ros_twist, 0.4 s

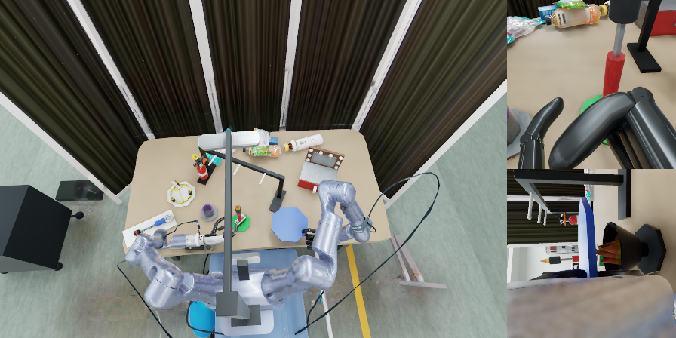R 222 -260 118, 59 79 -19, -11 -15 -98, 7, tips -8 97 119, -23 100 145, -27 73 96, -43 81 86, -57 79 69. L 292 66 104, 77 -48 -43, -52 -85 1, 59, tips 24 78 133, 44 126 147, 37 72 85, 53 78 76, 67 77 62. Camera -114 -38 1331, 48 -2 -88, -6 -100 -1

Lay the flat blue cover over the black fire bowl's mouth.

right_twist: {linear: {x: 0.002, y: -0.001, z: -0.001}, angular: {x: 0.00, y: 0.00, z: 0.00}}
right_gripper: {position: 0.000}
right_thumb: {thumb_x: 0.000, thumb_y: 0.000, thumb_z: 0.000}
right_index: {index_x: 0.000, index_y: 0.000, index_z: 0.000}
right_middle: {middle_x: 0.000, middle_y: 0.000, middle_z: 0.000}
right_ring: {ring_x: 0.000, ring_y: 0.000, ring_z: 0.000}
right_little: {little_x: 0.000, little_y: 0.000, little_z: 0.000}
left_twist: {linear: {x: -0.013, y: -0.029, z: -0.004}, angular: {x: -0.01, y: -0.01, z: -0.07}}
left_gripper: {position: 0.066}
left_thumb: {thumb_x: 0.000, thumb_y: 0.000, thumb_z: 0.000}
left_index: {index_x: 0.000, index_y: 0.000, index_z: 0.000}
left_middle: {middle_x: 0.000, middle_y: 0.000, middle_z: 0.000}
left_ring: {ring_x: 0.000, ring_y: 0.000, ring_z: 0.000}
left_little: {little_x: 0.000, little_y: 0.000, little_z: 0.000}
